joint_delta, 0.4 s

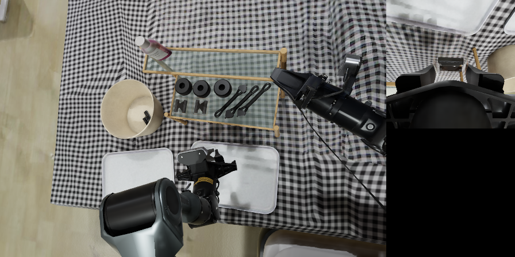R joints 41 161 -115 -27 -43 111, 483 223 367, 51 86 -1, 0 1 100, 9. L joints 21 141 -28 0 -53 7, 305 404 175, 56 20 -80, -26 96 5, 51. Camera 296 211 931, 11 31 -95, 8 -95 -30

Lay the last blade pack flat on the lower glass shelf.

R502500500501501500491 L264401482497630432488
